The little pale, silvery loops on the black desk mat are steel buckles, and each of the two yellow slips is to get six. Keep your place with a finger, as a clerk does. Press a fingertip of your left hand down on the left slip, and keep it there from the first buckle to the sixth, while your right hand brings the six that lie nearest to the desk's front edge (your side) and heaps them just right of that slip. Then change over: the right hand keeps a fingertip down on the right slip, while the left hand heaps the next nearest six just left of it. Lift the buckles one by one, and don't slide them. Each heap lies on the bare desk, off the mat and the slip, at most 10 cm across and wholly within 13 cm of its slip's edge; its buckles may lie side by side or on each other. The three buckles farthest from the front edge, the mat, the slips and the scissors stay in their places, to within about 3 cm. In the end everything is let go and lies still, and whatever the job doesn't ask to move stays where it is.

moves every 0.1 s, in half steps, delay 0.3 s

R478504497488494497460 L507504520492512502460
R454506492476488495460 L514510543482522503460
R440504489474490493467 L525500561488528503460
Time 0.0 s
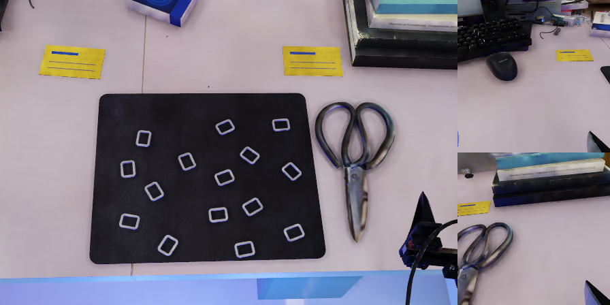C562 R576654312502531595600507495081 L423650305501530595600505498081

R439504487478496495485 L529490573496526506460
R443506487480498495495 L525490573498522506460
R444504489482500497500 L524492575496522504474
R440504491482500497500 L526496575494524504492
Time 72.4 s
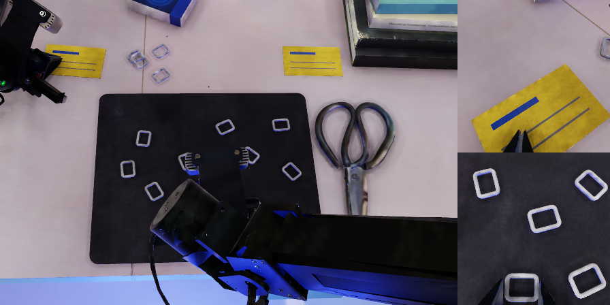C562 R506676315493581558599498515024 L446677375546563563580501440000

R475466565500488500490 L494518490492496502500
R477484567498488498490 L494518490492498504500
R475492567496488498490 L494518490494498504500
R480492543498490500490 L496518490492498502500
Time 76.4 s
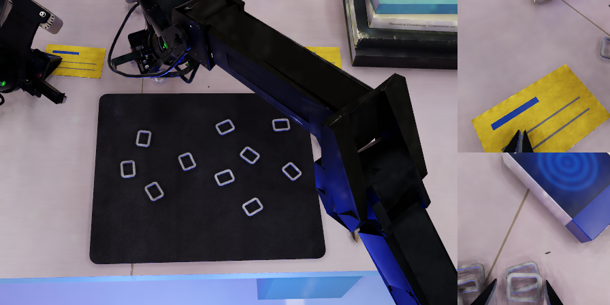C562 R483676381477583551591499542031 L446677375546563563580501440000

L494518490492496504500
L494518490492498504500
L492518490492496504500
R500488500 L494518490492496502500
R500478500 L494518490492496502500
R511466481500498500509 L494518490492498504500
R520456463504498500509 L496518490492498504500
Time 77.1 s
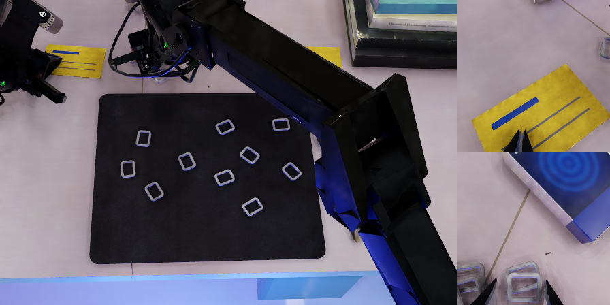C562 R483676381477583551590499543031 L446677375546563563580501440000

R524458451506496502505 L497518488492496502500
R522464449508496504500 L494518490492496502500
R524476449506498504500 L494518490492496504500
R525482447506498504500 L494518490492498504500
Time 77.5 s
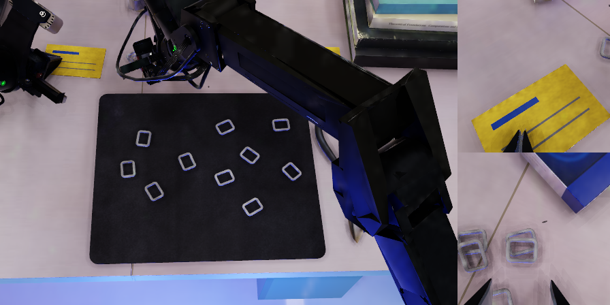C562 R488672373477585548589498545039 L446677375546563563580501440000

R525482445506498504500 L494518490492498504500
R525482447508496506500 L494518490492496502500
R525484447508496506500 L495518488492496502500
R525484447506498504500 L496518490492498504500
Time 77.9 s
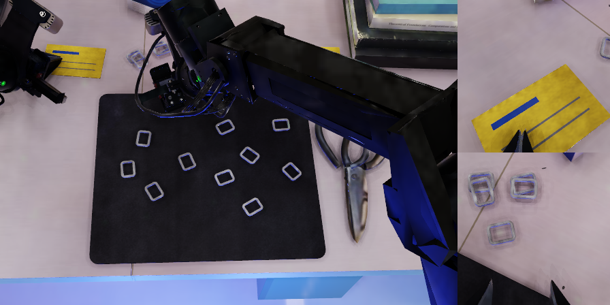C562 R495671360476585547588498547039 L446677375546563563580501440000

R525486447506498504500 L496518490492498504500
R525490445506498504500 L495518488492496502500
R529492445506498504500 L494518490492496502500
R527490447504498502500 L494518490492498504500
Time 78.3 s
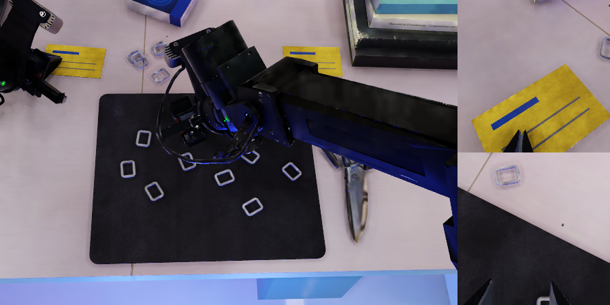C562 R502669347474584548587499550039 L446677375546563563580501440000

R527492447504498502500 L494518490492498504500
R527494445504498504500 L496518490492496502500
R526496449504498502500 L497518488492496502500
R522496457506498504500 L494518490492498504500
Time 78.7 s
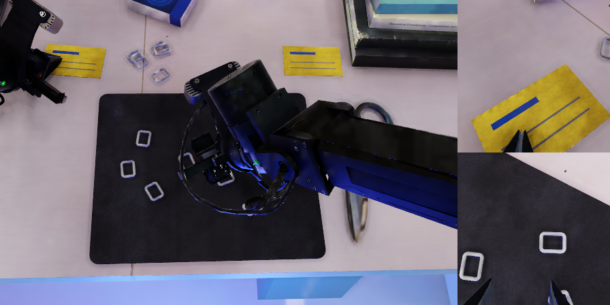C562 R508669335473584547585499552039 L446677375546563563580501440000

R518498463506498504500 L494518490492498504500
R515498471 L497518488492496502500
R509494484 L496518490492496502500
R507496488 L494518490492496504500
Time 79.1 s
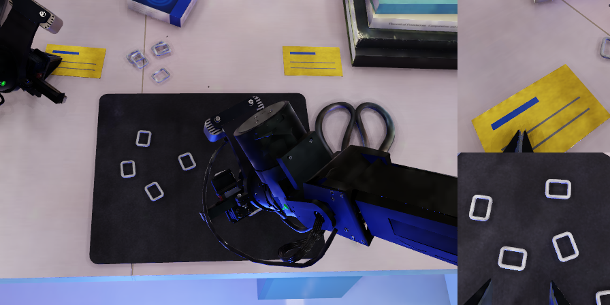C562 R515670323470583547584499555039 L446677375546563563580501440000

R506498490 L494518490492498504500
R506498490 L494518490492496504500
R504496494 L494518490492496502500
R502496494 L492518490492496502500
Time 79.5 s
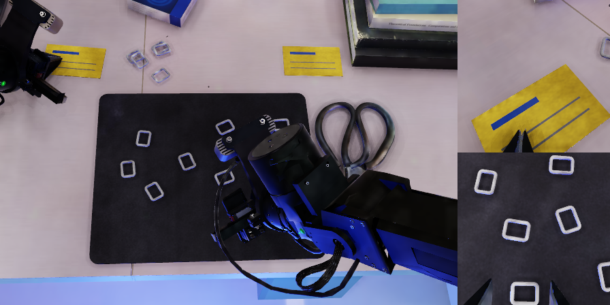C562 R517670319470583547583499555039 L446677375546563563580501440000

R500496498 L494518490492498504500
R502500500 L496518490492498504500
R502504500 L497518488492496502500
R502502502 L494518490492496502500
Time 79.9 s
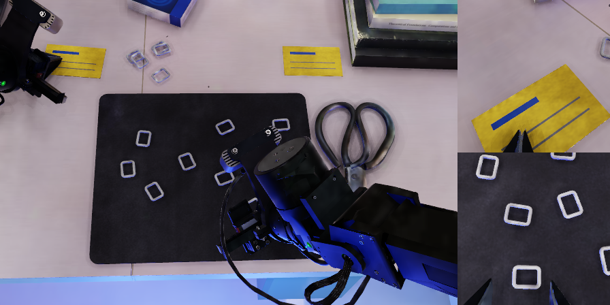C562 R518671317470583547583499555039 L446677375546563563580501440000

R498496506 L494518490492496504500
R496494508 L494518490492498504500
R496494508 L494518490492496504500
R498496508 L494518490492496502500
